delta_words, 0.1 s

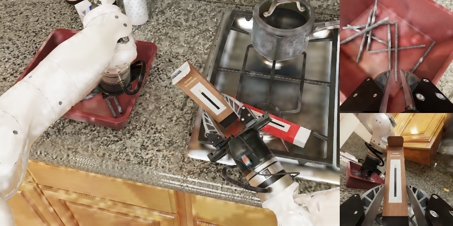R 45 694 545, -51 -26 82, 79 -53 33, 46. L -188 792 664, -14 93 33, 93 0 38, 16. Camera 839, -6 79 60, 100 7 0

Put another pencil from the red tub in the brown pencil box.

R right 0 tipaway 0 close 14 L down 4 near 1 tipaway 1 tipright 2 open 1
